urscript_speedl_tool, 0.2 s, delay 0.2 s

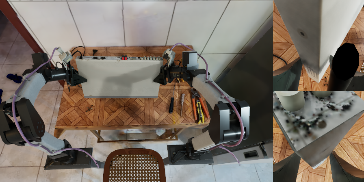R 124 696 458, -80 47 38, 55 30 78, 51. L -273 687 449, 82 38 44, 56 -32 -77, 49. Camera 856, 1 88 47, 100 -1 0

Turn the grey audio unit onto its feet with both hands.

speedl(in_tool([-0.041, -0.075, -0.017, 0.02, -0.06, 0.14]), a=5) # right
rq_move(165) # right
speedl(in_tool([-0.043, 0.057, -0.047, -0.01, -0.07, -0.15]), a=5) # left
rq_move(165) # left
